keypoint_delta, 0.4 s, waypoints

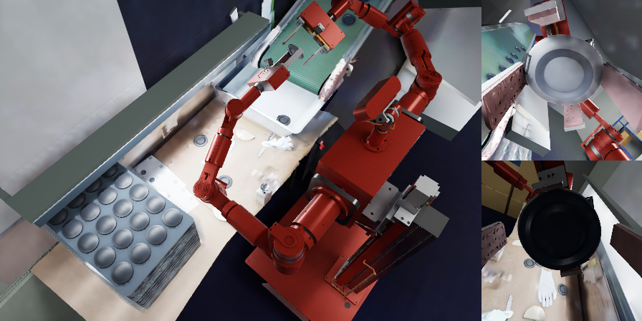R 190 786 936, -69 24 -69, -70 -48 53, 94. L 180 786 927, 69 -24 69, 37 -70 -61, 67. Camera 1281, 0 85 53, 100 0 0

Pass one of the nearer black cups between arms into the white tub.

R500500500474483519526518481 L502501499496509506505493492
